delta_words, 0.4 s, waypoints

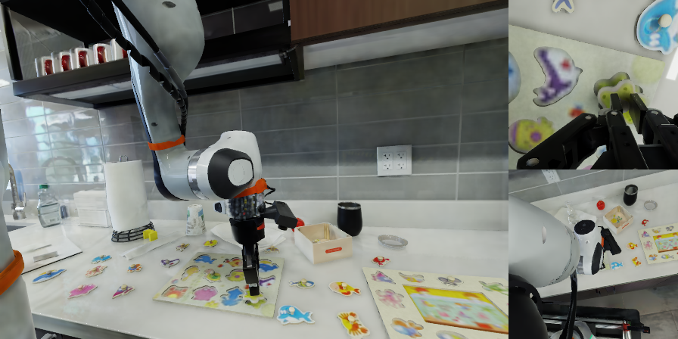R -21 313 433, 4 100 -4, -2 -4 -100, 12. Camera 352, -1 11 99, 100 7 0

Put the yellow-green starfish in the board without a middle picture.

R right 2 down 2 away 2 tipaway 0 close 11
